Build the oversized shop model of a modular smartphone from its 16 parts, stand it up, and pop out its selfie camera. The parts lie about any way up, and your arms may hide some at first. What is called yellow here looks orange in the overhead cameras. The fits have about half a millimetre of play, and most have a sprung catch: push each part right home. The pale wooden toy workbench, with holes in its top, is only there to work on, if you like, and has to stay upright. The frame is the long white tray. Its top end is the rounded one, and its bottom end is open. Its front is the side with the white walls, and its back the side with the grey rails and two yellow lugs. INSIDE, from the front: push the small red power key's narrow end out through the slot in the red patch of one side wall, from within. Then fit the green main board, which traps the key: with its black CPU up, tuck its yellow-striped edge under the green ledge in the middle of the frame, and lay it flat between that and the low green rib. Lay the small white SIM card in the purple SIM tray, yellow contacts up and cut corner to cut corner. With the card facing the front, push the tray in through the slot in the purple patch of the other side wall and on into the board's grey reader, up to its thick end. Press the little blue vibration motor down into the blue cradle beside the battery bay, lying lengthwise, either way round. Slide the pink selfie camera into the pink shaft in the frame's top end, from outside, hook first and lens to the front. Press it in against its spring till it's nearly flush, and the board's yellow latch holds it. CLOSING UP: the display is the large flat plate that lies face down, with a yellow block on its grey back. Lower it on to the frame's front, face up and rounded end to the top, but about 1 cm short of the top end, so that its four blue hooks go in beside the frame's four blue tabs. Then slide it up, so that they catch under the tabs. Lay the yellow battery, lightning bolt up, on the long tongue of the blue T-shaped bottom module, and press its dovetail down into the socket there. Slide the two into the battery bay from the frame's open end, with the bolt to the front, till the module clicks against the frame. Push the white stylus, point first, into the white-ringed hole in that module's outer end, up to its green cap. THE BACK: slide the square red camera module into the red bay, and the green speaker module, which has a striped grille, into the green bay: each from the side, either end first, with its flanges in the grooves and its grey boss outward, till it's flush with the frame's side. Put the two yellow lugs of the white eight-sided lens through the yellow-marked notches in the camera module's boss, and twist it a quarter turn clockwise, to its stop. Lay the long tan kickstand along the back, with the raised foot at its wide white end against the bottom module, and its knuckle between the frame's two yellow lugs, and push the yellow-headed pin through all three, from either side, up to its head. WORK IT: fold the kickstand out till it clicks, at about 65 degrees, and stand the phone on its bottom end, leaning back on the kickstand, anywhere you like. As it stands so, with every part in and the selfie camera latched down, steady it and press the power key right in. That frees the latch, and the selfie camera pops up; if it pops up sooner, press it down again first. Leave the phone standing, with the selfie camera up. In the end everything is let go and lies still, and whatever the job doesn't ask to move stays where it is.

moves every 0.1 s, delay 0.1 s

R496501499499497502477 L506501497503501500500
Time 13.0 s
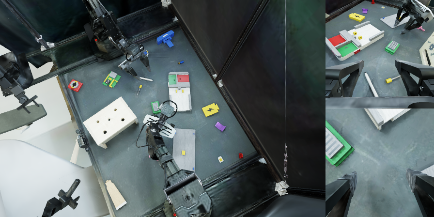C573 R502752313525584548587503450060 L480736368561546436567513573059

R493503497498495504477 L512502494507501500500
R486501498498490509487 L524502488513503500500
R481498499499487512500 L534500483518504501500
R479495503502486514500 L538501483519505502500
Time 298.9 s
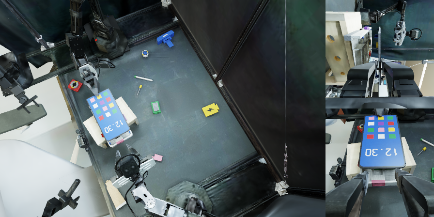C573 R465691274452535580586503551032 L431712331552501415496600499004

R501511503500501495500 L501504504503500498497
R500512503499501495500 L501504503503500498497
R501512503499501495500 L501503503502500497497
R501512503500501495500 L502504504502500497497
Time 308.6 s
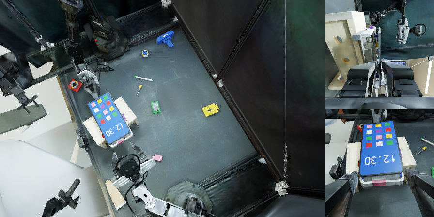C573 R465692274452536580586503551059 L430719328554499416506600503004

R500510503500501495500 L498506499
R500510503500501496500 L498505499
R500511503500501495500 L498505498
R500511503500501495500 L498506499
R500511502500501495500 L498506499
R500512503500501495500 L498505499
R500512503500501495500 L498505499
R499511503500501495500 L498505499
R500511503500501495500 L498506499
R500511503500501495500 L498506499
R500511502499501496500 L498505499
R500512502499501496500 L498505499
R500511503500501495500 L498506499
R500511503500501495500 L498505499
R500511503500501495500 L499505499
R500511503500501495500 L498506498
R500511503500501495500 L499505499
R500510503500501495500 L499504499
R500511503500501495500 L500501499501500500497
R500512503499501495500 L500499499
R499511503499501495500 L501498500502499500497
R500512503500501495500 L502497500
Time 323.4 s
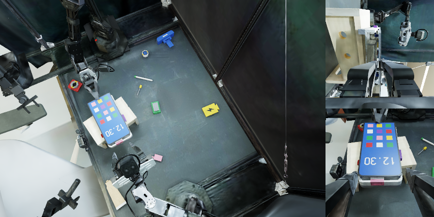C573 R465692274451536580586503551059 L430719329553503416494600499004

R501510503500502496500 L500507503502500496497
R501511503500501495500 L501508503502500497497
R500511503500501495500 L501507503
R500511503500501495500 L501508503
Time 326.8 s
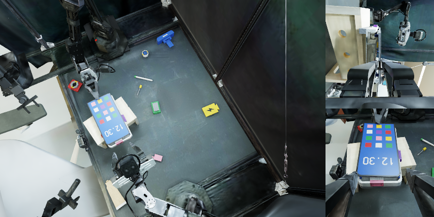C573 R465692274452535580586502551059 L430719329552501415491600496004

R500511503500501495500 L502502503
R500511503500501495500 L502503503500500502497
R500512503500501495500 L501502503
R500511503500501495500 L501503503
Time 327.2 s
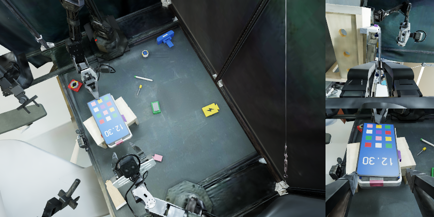C573 R465691274452535580586502551059 L430719329552501415489599495004

R500512503499501495500 L501502503
R500511503499501495500 L501502503
R500512503499501495500 L501502503
R500510503500501496500 L501503503
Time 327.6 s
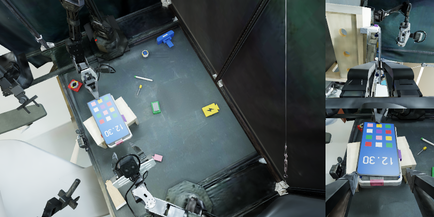C573 R465692274452536580586503551059 L430719329552501415489599495004

R500510503500501496500 L501502503
R501510503500501495500 L501502503
R500510503500501495500 L502503503
R500510503500501496500 L501503503
R500510503500501496500 L501502503
R500510503500501495500 L501503503
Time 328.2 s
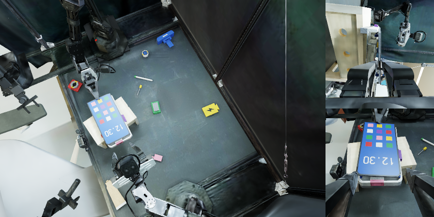C573 R465692274451536580586502551059 L430719329552501415489599495004

R501511503500502495500 L501502502
R500510503500502496500 L501503503
R500511504500502496500 L501503503
R500511503500501496500 L501503503
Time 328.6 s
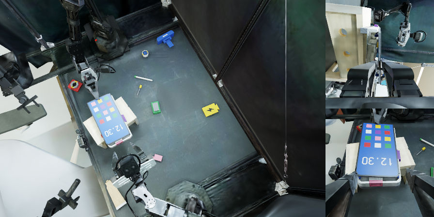C573 R465691274452535580586502550059 L430719329552501415488599495004

R499511502500500495500 L501503503
R500512502499501495500 L501503503
R500512502499501495500 L501503503
R500511503500501495500 L501502501
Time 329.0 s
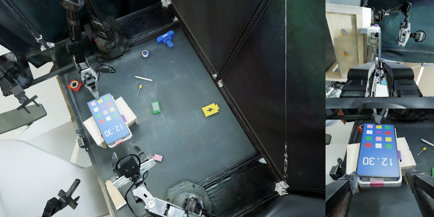C573 R465691274452535580586503551059 L430719330552501414489599495004

R500511503500501495500
R500511503500501495500
R500511503500501495500 L502501502
R500511503500501495500 L502502502
R500511503500501495500 L503501502
R500511503500501495500 L505501502
R500511503500501495500 L504501502
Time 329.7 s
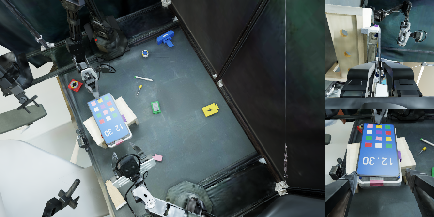C573 R465691274452535580586503551059 L430719330551502414489599495004

R500512503500501495500 L505502503
R500511503500501495500 L506501503
R500511503500501495500 L506501502
R500511503500501495500 L506501502
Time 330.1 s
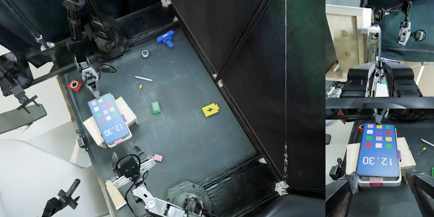C573 R465691274452535580586503551059 L430719330550501414489599495004

R500511503500501495500 L506501502
R500511503500501495500 L505502502501498499497
R500511503500501495500 L506503502
R500510502500501496500 L506503502501498497497
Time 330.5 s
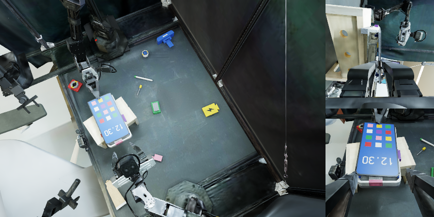C573 R465692275452536580586502550059 L430719330550501414489599495004

R500508501499500497500 L506503502502498497497
R500503500 L505504502502498496497
R501502500 L506504502502498496497
L506505502503498496497
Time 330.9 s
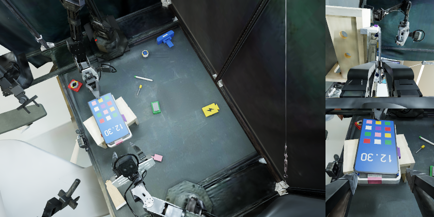C573 R465694275453537580586500550059 L430719330550500414491600495004

L506506502503498496497
L506506502503498495497
L505507502504498495497
L506507502504498496497
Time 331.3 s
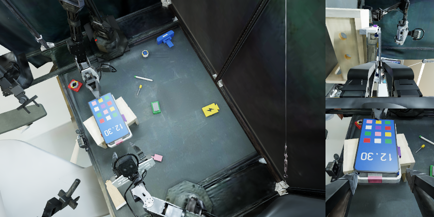C573 R465694275453538580586500551059 L430720330550499414495600496004

L506506502503498498497
L506506502503498498497
L506506502503498498497
L506507502503498499497
L506506502503498499497
L506506502503498499497
L506506502503498499497
L506507502503498499497
L506506502503498499497
L506506502503498499497
L506506502503498499497
L506506502503498499497
L506507502503498499497
L506506502503498499497
L506506502503498499497
L507506502503498499497
L506506502503498499497
L506507502503498498497
L506506502503498499497
L506506502503498499497
L506506502503498499497
R500501504499501497460 L506506502
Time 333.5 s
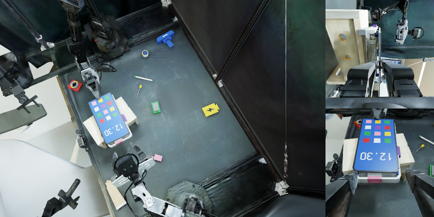C573 R465694275454538580586500550059 L430720330550499414497600497004

R500502507498503494460 L506508502502498500497
R500502513496504490460 L506507502
R499503517494505486474 L507506502501498502497
R499504519491505484489 L506506502501498503497
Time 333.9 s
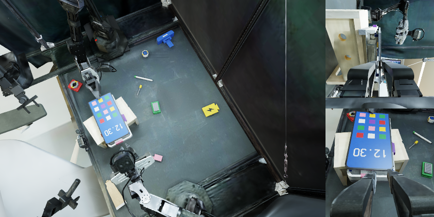C573 R466696277461545580587491548006 L430720330550498414497600496004

R499503519489505484500 L506506502501498503497
R498504519488504486500 L506506502501498503497
R498503519487503487500 L505506502
R498504518485502488500 L505506502
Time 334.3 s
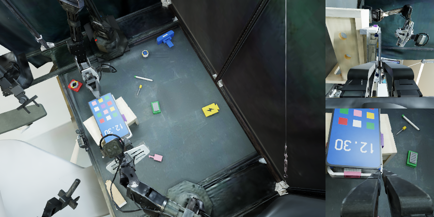C573 R466699284477562575585476546000 L430720330550499414494600495004

R498503518484501489500 L506507502
R498504517483499490500 L506506502
R497503518483498492500 L506506502
R497503517482496495500 L506506502
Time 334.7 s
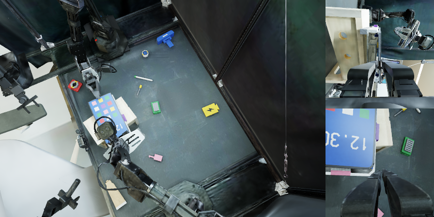C573 R467702291490579561580470552000 L430720330550499414493600495004

R497504517482495497500 L506506502
R496503518482492499500 L506506502
R495503517482491501500 L505506502
R495503517483489505500 L505506502
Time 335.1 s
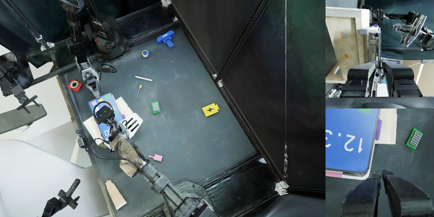C573 R467706297493591540572477565000 L430720330550499414493600495004

R494502517485488507500 L505507502503498500497
R494501518487487510500 L506506502502498501497
R493501518488486512500 L506506502
R493501517491486514500 L506507502
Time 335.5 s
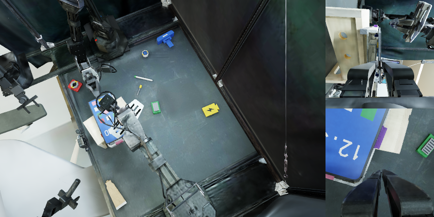C573 R467710304484597519560495580000 L430720330550499414493600495004

R494500517493487515500 L506507502502498500497
R493499517496487517500 L506506502502498500497
R493499517497488519500 L506506502502498500497
R493499518499488520500 L506506502503498500497
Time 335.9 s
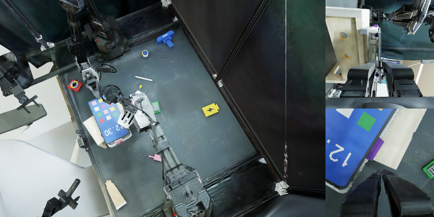C573 R467714310467594504544512589000 L430720330550499414493600494004

R493498519501489521500 L505506502503498500497
R492498518503490522500 L505506502
R492498519504491522500 L505506502
R492499518505493521500 L505506502
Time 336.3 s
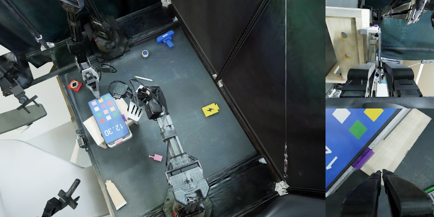C573 R466719317447585496526521594000 L430720330550499414493600495004

R492499516506494520500 L506506502
R489500509504497515500 L505506502
R486500503502499510500 L505506502
R484500499501500506500 L505507502
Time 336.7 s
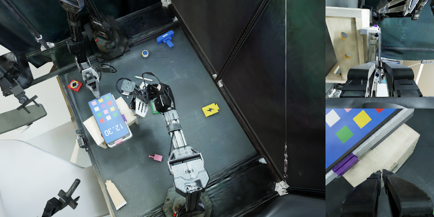C573 R464722323433574496516520597000 L430720330550499414493600495004

R483499497501500504500 L505506502
R483497495501499503500 L505506502
R485495494501499503500 L506506502
R486494494501499503500 L505506502
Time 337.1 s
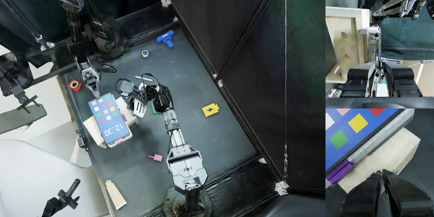C573 R462725323431573496516520597000 L430720330550499414493600495004

R486495495 L505506502
R485495495 L506506502
R486494494 L505507501
R489492495 L505506502
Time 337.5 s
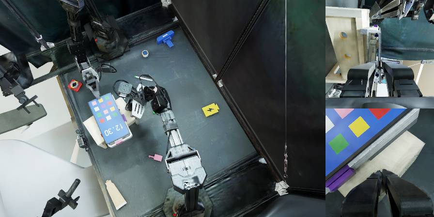C573 R460727322431572496516520597000 L430720330550499414493600495004

R490492496 L505506502
R492492496 L506506502
R492491496 L505506501
R492491496 L505506502
R492491496 L505506502
R492491497 L505506502
R492490496 L505506502
R492491496 L505506501
R492490496 L505506502
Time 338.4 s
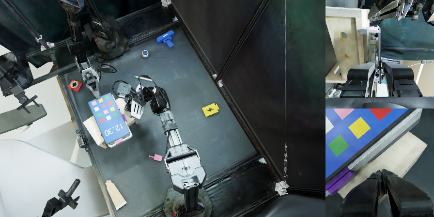C573 R459727322431573496516520597000 L430720330550499414493600495004

R492489497 L505506502
R492489496 L505506502
R492489496 L505506502
R492489497 L506507502503498500497
R492489496 L505507502
R491489496502499502500 L505506502
R492490496 L506506502
R492490496 L505506502
R493489496 L505506502
R492489497 L505506501
R493489497 L506507502
R496491498 L506506502
R498491499 L505506502
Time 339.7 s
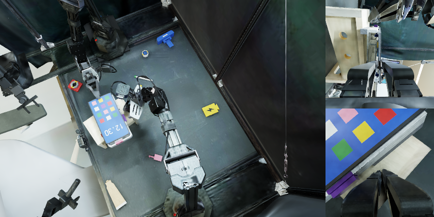C573 R458727322431572495515520597000 L430720330550499414493600495004

R498492499 L505506502
R498492499 L505506501
R498492499 L506506502
R497491500 L505506502
R498491500 L506506502
R497491499 L505506501
R497491499 L505505502
R498491500 L506507502
R497491500 L505506501
R497491499 L506507502502498500497
R497492499 L505506502
R498493499 L506506502502498500497
R499494500 L506507502503498499497
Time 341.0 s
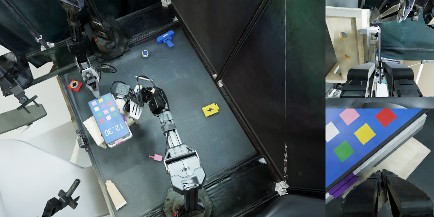C573 R457726321431572496515520597000 L430720330550499414493600494004

R498494499 L505506502
R499494500 L505506502
R499494499 L505506502
R499494500 L506506502502498500497
R499494500 L505507502502498500497
R498494499 L505506502
R499494500 L506506502503498500497
R499494500 L506506502503498500497
R499495499 L506506502503498500497
R499494500 L505506502
R499494500 L505506502
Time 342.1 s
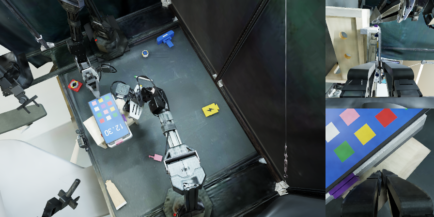C573 R457726321431572496515520597000 L430720330550499414492600494004

R497493499 L505506502
R497493499 L506507502
R496492498 L505506502
R495491497 L505507502502498499497
R494491497 L506507502502498499497
R494492497 L505506502502498500497
R495494498 L505506502503498500497
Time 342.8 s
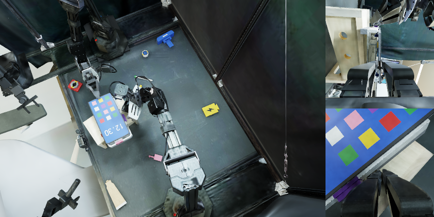C573 R456725321431572496514520597000 L430720330550499414493600494004

R495494498 L505506502503498500497
R495494497 L505506502503498500497
R495495497 L506506502502498500497
R495494496 L506506502502498500497
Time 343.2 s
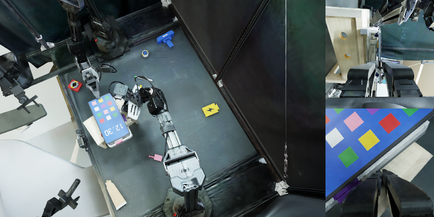C573 R456725321431572497515519597000 L430720330550499414493600494004

R495494496 L505506502502498500497
R495494496 L506506502502498500497
R495494496 L505506502502498500497
R495495496 L506506502502498500497
R494495496 L505506502503498500497
R495495496 L506507502503498500497
R495495497 L506506502502498500497
R495495497 L505506502
R495494496 L505506502
R494495496 L505507502502498500497
R495494496 L505507502503498499497
R495495497 L505506502
R495494496 L505506502503498500497
R495494496 L505506502503498500497
R495495497 L505506502502498500497
R495495497 L506506502
R495495497 L505506501
R495495497 L505506502502498500497
R495495497 L505505501
R495495496 L506505502502498500497
R495495496 L506503502503498500497
R495496496 L506501501
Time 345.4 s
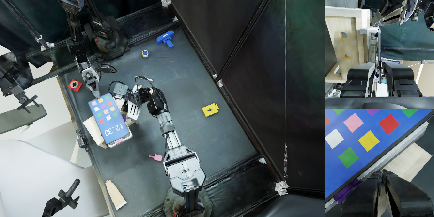C573 R456725321430572497516519597000 L430720330550499414493600495004

R495497497 L506501502
R495498497 L507501502
R495498496 L508501502
R494498496 L508502502
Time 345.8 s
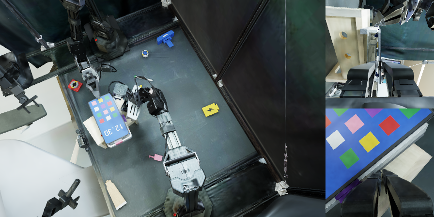C573 R455724321430572497516519597000 L430719330550501413492600496004

R494498496 L508501503
R494497496 L509501503
R494498497 L509502503
R494498497 L509502503
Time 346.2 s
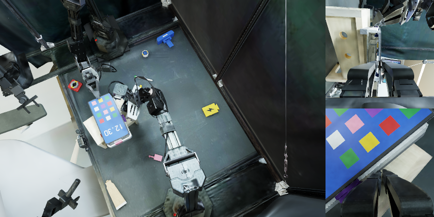C573 R455724321430572497516519597000 L430719330549501413492600497004

R494498496 L508502503
R494497496 L508502503
R494498496 L508502502
R494498496 L509502502500497499497
R494498496 L508502503
R495498496 L509501503500497499497
R496498497 L509502503501497500497
R496499497 L509502502501497500497
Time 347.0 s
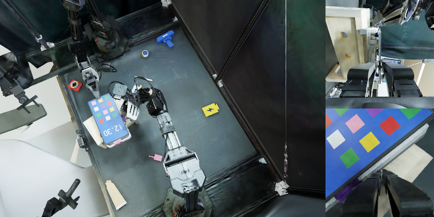C573 R455724321430572497516519597000 L430719330549500413493600496005

R496499498 L509501503501497500497
R497499498 L509502503501497500497
R497499499 L509502503501497500497
R497499499 L510502503501496500497
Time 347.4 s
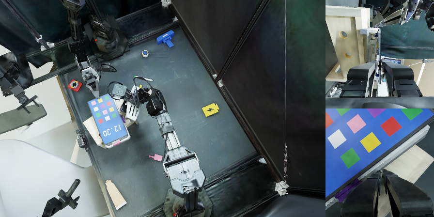C573 R455724320430572497515519597000 L430719330549501413493600497005

R498499499 L510502502501496500497
R498499499 L510502503501496500497
R498499499 L510502503501496499497
R498499500 L510502503501496500497
R498499500 L510502503501496500497
R498499499 L510502503501496500497
R498499499 L510502503501496499497
R498499499 L510502503501496500497
R498499499 L510502503501496500514
R498499499 L510502503501496500508
L509502502501497499500
R507502505 L502500500
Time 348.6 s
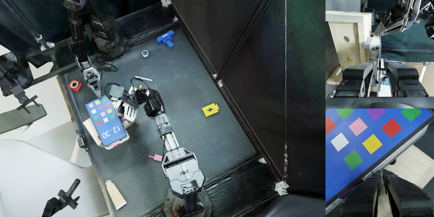C573 R451723318430571495513519597000 L432720331552502414492600497013

R511503508
R511503508
R511502508 L499497500
R511502508 L497498502
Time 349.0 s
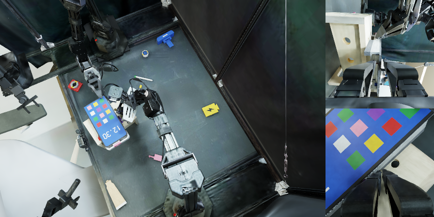C573 R451723318430571495512519597000 L433721332552502415492600498013

R511502508 L495498503
R511502508 L494497503
R511502508 L493497502
R511503508 L494497502
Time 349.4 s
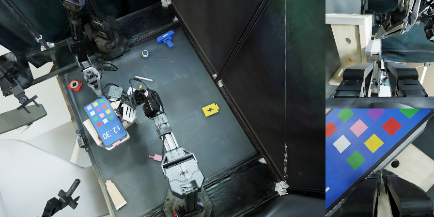C573 R451723318430571495512519597000 L432721332553502415493600498013

R512502509500503500500 L495496501
R511502508 L496497500
R511503509500503499500 L497497500
R511503507 L497497500
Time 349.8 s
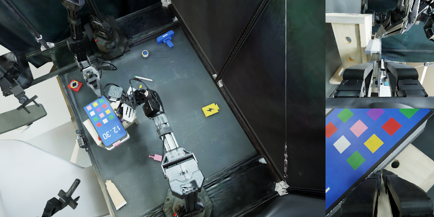C573 R451723318429571495512519597000 L432721333553502415493600498013

R512503508 L497497500499500500488
R511502508 L497497499499501500488
R512504508 L497497499
R511503508 L497497499
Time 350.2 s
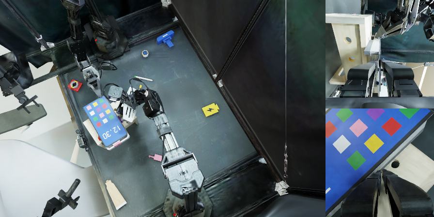C573 R451723318429571495512519597000 L432721333553502415493600498004

R511503508 L497497499
R512503508 L497497499
R512504508 L497497499
R512503508 L497497499
R512503509 L497497499
R511503508 L498498499
R511503508 L498497499
R511503508 L498498499
R511503508 L498498499
R511503507 L498498500
R508502505 L498498499
R505501504 L498498499
